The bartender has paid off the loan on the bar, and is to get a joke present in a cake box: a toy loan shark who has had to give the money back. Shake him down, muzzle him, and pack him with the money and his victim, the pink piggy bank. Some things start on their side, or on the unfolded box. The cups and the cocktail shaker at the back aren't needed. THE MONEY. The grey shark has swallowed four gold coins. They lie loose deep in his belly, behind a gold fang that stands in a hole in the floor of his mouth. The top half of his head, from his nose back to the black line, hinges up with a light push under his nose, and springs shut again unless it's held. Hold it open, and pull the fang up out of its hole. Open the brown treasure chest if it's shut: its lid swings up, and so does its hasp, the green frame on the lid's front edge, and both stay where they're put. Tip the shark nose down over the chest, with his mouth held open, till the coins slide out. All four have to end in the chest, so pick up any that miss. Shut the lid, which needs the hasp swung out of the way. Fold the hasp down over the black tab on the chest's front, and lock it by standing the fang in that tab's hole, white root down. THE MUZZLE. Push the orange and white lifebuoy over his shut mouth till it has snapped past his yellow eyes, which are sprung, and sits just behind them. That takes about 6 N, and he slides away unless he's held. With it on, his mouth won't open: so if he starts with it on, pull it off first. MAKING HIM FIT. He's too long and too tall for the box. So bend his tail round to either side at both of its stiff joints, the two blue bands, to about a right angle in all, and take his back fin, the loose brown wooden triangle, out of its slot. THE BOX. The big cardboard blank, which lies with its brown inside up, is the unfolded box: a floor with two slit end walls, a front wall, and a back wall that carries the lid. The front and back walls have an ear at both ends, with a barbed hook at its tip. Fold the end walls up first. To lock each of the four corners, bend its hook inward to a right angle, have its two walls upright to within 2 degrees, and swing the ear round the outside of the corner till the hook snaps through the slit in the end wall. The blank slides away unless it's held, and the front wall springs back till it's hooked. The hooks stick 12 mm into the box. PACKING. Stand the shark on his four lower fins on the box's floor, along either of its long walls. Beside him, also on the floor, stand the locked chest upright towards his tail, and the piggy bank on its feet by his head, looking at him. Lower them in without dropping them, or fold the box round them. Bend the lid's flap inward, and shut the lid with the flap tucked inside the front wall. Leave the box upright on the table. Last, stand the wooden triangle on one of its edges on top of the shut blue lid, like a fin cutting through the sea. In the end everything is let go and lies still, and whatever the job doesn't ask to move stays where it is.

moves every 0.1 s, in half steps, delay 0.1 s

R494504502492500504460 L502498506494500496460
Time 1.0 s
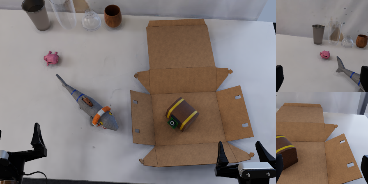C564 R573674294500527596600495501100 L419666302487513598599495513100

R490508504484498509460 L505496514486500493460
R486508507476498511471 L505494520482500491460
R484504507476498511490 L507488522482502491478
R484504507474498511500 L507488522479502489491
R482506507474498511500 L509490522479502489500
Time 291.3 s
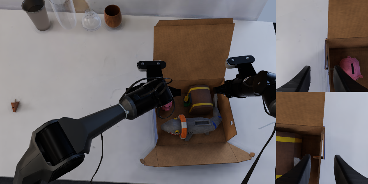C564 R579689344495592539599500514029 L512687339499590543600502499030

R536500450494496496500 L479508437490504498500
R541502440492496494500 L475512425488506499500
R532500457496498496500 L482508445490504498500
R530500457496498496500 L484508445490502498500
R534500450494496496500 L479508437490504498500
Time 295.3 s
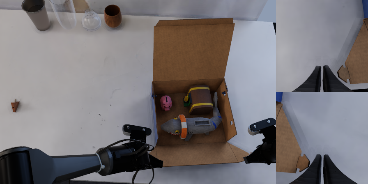C564 R600705293500599511595496531002 L498704287497599513598505483002

R506496506
R506496506
R506496508
R506496506
R506496506
R506496506
R504496506
R506496506
R504496506
R504496506
R504496506
R504496506
R504496506
R504496506
R504496504
R502498504
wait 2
R490500500 L512502501
R476500499 L524504501
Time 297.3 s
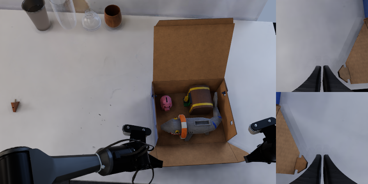C564 R600705294501599512595496530002 L498704287496599513598506483002

R468498499 L532498505
R466496496 L534490506
R468498493 L534486504
R466500492 L532488503
R475502489 L524490499
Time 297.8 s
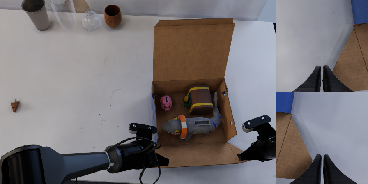C564 R595704295502599513595494530002 L504705289497599513598505483002

R485502489 L514492497
R491502488 L508494496
R493502488 L506494496
R512498489 L490482496
R528492493 L476470495
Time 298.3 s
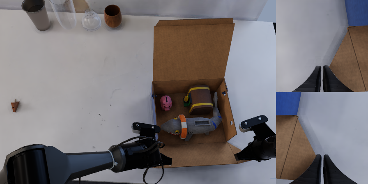C564 R593704295502599513595494530002 L505705289497599513598505483002

R522458493498506502500 L482442507508498500540
R508428494498512502500 L493416520514496497540
R483446485498526504540 L512424542526488495527
R471474479498538506540 L529438559538486490508
R463500478498546506540 L537452566544482490500
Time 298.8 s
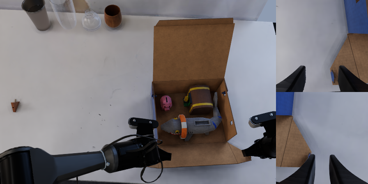C564 R596695295503599514598494520027 L504695293498598521599505488042

R459508476498548506537 L541458568544482490500
R459512476496550506523 L543464570544482490500
R461512478498550504508 L543464572546482492500
R465512480498548504500 L537468578538484494500
R469510479500544502500 L531472579530488497500
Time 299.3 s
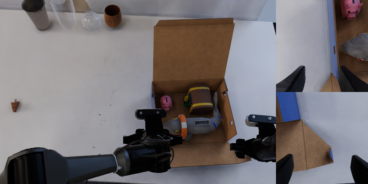C564 R588696292504599512599498487073 L512689307499588548600500501043

R477508485500534502500 L521478565522492499500
R481506487500530502500 L511482558514496501500
R481506489500526502500 L504484550510498504500
R483506489502522500500 L504486546506498504500
R485506489500518500500 L504486538506500504500
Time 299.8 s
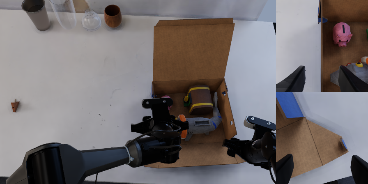C564 R583697290505599511593499463073 L517688319498582557600499506043

R489506488500516500500 L503486532506500504500
R494504490500510500500 L501486522504500504500
R492504490500512500500 L501486514
R489506488500516500500 L500486508
R487506489500520500500 L498488506
